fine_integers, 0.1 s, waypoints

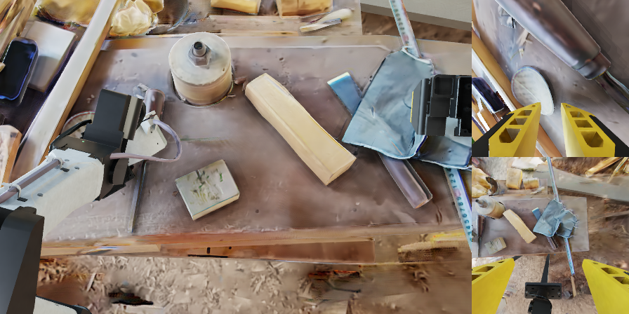R 270 -268 318, 46 2 -89, 1 -100 -1, 94. L 300 225 26, 39 26 -88, -73 -50 -47, 27. Camera -32 -10 927, 35 2 -94, 5 -100 0
27045,-26781,31845,-30372,-110,-7348,9400,30011,22468,2552,-23808,12514,-3205,2674

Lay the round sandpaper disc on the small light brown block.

27047,-26778,31855,-30370,-112,-7355,9400,30584,22857,2084,-23841,12596,-3037,2593
